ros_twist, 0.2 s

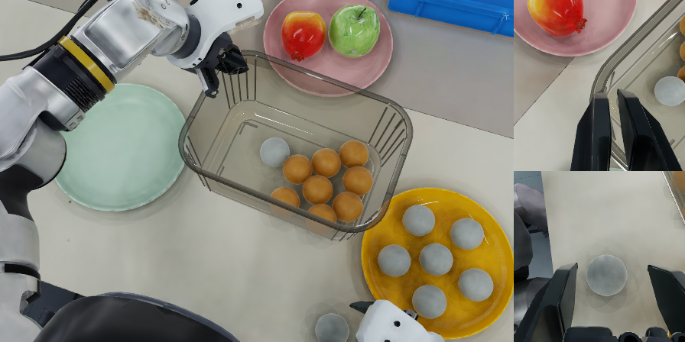R 152 -121 64, 16 75 -65, 98 -22 -1, 52. L 414 97 122, 38 -46 -80, -75 -66 1, 7. Camera 68 -43 695, 35 12 -93, 33 -94 0

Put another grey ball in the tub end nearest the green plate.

right_twist: {linear: {x: 0.001, y: 0.002, z: -0.001}, angular: {x: 0.00, y: 0.00, z: 0.00}}
right_gripper: {position: 0.052}
left_twist: {linear: {x: 0.000, y: 0.000, z: 0.000}, angular: {x: 0.00, y: 0.00, z: 0.00}}
left_gripper: {position: 0.000}
